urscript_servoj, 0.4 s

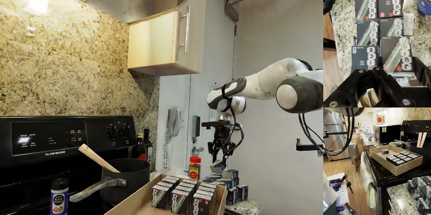R joints -32 39 -21 -70 27 88 59, 505 -420 83, -2 39 -92, 92 -34 -17, 48. Camera 330 532 325, 46 -89 0, -89 -46 5
servoj([-0.5504, 0.6777, -0.3708, -1.2227, 0.4634, 1.5322, 1.0369])
rq_move(115)

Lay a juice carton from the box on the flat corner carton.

servoj([-0.5506, 0.6840, -0.3707, -1.2204, 0.4596, 1.5317, 1.0382])
rq_move(150)
